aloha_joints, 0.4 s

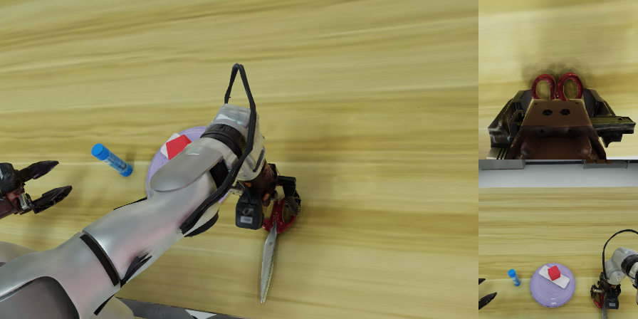R joints -56 -31 76 64 -73 -67 15, 247 -189 19, -16 2 -99, -6 -100 -1, 63. L joints 9 28 20 17 -7 -6 -65, 247 222 102, 70 -58 -41, 63 78 -1, 70. Camera 2 -504 733, 37 46 -81, 22 -89 -40
[0.152, 0.492, 0.348, 0.298, -0.121, -0.097, -1.127, 0.87, -0.980, -0.542, 1.335, 1.112, -1.272, -1.167, 0.257, 0.79]

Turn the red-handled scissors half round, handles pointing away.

[0.152, 0.492, 0.348, 0.298, -0.121, -0.097, -1.127, 0.88, -1.012, -0.476, 1.392, 1.210, -1.353, -1.163, 0.133, 0.28]
